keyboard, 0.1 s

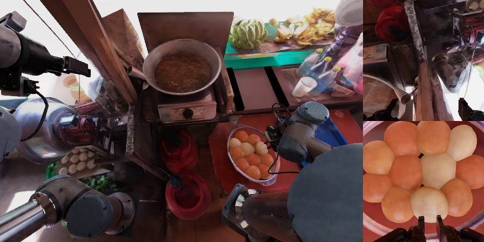R 388 740 245, 0 100 0, -24 0 97, 20. L -334 329 341, 4 87 49, -99 -1 10, 87. Camera 843, -4 89 46, 100 5 0

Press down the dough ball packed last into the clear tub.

R> f1
